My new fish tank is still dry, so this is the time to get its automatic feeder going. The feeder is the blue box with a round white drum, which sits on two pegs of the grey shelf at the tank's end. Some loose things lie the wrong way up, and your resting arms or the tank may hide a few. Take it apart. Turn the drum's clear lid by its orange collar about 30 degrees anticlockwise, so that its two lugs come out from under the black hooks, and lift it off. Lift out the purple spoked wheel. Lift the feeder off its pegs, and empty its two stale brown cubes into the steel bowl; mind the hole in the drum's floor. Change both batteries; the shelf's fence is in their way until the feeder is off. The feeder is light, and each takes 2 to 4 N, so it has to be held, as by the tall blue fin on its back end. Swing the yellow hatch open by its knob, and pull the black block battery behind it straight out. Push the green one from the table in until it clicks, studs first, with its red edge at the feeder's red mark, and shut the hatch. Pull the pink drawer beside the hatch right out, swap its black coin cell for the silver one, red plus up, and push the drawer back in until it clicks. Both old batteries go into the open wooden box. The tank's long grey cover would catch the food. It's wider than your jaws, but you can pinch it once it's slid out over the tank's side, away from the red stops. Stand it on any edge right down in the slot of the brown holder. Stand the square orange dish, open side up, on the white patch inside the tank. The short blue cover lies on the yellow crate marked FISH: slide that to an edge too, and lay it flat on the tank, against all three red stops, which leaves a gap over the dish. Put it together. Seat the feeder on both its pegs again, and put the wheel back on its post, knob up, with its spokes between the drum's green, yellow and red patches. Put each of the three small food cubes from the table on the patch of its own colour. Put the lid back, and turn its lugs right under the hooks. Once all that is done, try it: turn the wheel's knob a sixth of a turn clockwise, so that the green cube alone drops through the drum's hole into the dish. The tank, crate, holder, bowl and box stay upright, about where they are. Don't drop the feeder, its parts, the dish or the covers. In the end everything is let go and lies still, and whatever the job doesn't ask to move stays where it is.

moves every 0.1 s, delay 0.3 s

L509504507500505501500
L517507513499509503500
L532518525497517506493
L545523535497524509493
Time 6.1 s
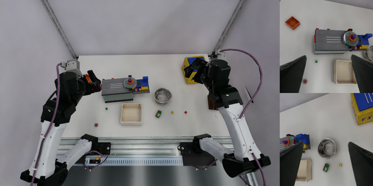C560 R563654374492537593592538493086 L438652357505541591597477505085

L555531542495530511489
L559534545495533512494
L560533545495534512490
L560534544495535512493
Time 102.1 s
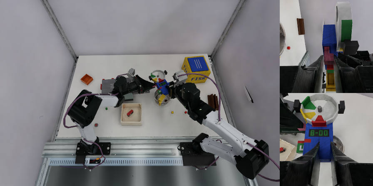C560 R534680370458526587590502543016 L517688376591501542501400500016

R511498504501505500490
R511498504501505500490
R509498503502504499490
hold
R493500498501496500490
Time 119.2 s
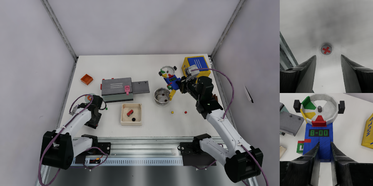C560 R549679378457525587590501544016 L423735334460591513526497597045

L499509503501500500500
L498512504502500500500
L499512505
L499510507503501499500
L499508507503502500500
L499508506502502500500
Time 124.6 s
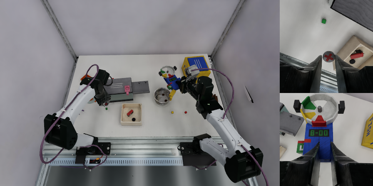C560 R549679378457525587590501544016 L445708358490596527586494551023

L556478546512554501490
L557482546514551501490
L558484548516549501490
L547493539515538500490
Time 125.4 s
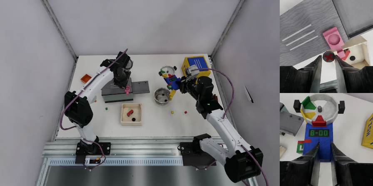C560 R549679378457525587590501544016 L472701380515593535593499463023

L512508506503505497490
L512503506503504497490
L513499507504504496490
L512498507504504496490
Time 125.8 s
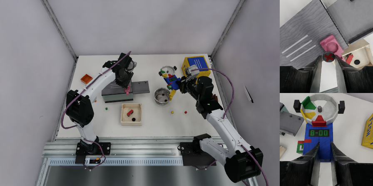C560 R549679378457525587590501544016 L474704382517592536589501455023

L512498507504504497490
L512498506504503497490
L512497507504503497490
L511497506503503497490
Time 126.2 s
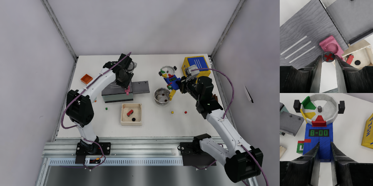C560 R549679378457525587590501544016 L474705382517592536589501455023

L508498504502502498490
L505499502
L502499501
hold
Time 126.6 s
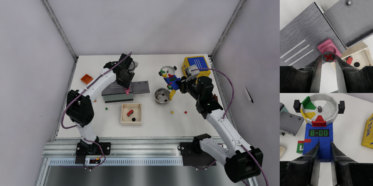C560 R549679378457525587590501544016 L476704383520590538588501453023

hold
hold
hold
L500500501
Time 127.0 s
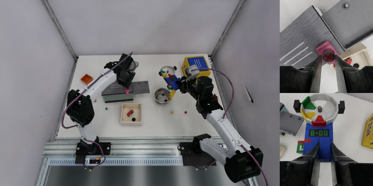C560 R549679378457525587590501544016 L477705384521590539588500452023

L500501502
L500503502
L500504502
L500503502
L500502501
L499503501
L499503500
L499503500
L499502500
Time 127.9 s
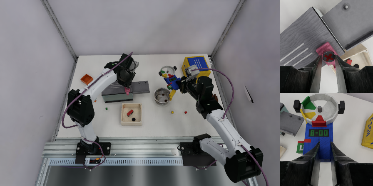C560 R549679378457525587590501544016 L477705385521590539588500452023

L499502499
L499502499
L499501499
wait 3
L499500500500500500514
L499500500500500500514
L499500500500500500513
hold
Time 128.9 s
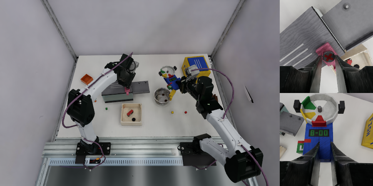C560 R549679378457525587590501544016 L477705384521590539588500452023

hold
hold
hold
L499493497
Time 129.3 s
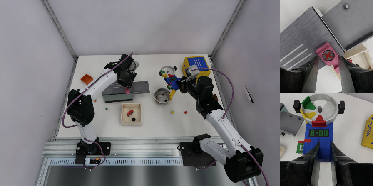C560 R549679378457525587590501544016 L477705384521590539588500452035

L497487494498500501500
L497481494
L497476495499500500500
L498475498
L498479497
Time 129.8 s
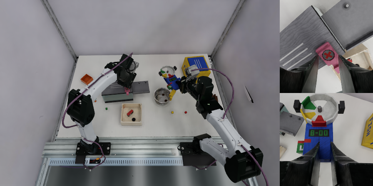C560 R549679378457525587590501544016 L477705384520590538588500452035

L499481497500500499500
L500482498
L500485498
L500487498
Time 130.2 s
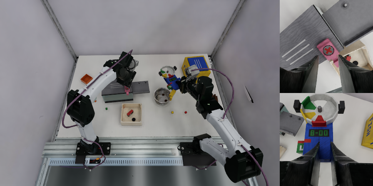C560 R549679378457525587590501544016 L477701383520590538588500452035

L500488498
L500489498
L500490499
L500494498
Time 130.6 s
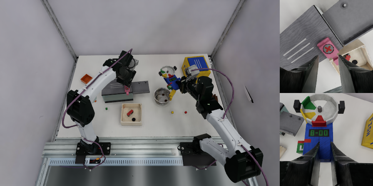C560 R549679378457525587590501544016 L477699383520590538588500452035

L499497498
L500497499
L500497500
L500497501
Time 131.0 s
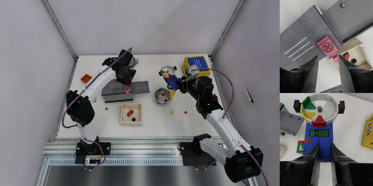C560 R549679378457525587590501544016 L477698383521590537588500452035

L500497501
L500497501
L500497501
L500497501
L500497501
L500498501
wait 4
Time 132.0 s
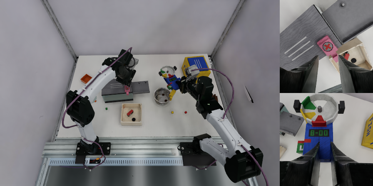C560 R549679378457525587590501544016 L477697383521590537588500452035

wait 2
L499498500506495497500
L497496500511489495500
L490495487518478490500
L484494477522470487500
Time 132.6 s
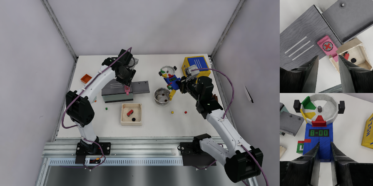C560 R549679378457525587590501544016 L477697383521590538588500452035

L483496470523464481500
L488494471524462476500
L492496480523461471500
L494499486521462467500
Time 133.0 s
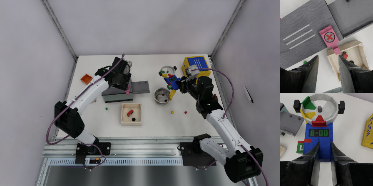C560 R549679378457525587590501544016 L472696375521582553594497467035

L496500493520463465500
L495500496519463463500
L495497497520463461500
L494496497520463460500
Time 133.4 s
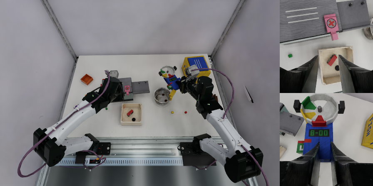C560 R549679378457525587590501544016 L468694363520563575597476494035

L495495498520464458500
L496494499520465456500
L500498504519467453500
L503502506518470451500
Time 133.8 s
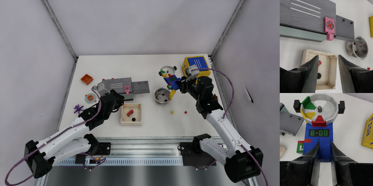C560 R549679378457525587590501544016 L468693358516542589581443512035

L505506511516474452505
L507509513515478455505
L507513514513481460507
L507513513513484463500
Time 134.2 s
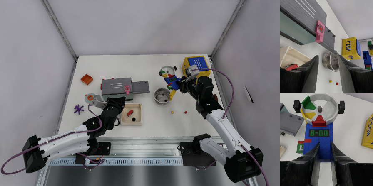C560 R549679378457525587590501544016 L470694356507522597546413516036

L506512511511487468500
L504511510510489473500
L501507510508492480500
L498509511505494487500
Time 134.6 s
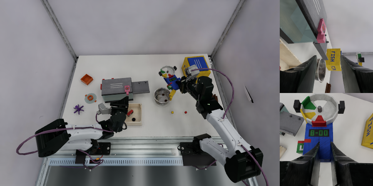C560 R549679378457525587590501544016 L475703361497513599517402514043

L494507511503495493500
L492506512501496497500
L493507511
L495508509499498501500
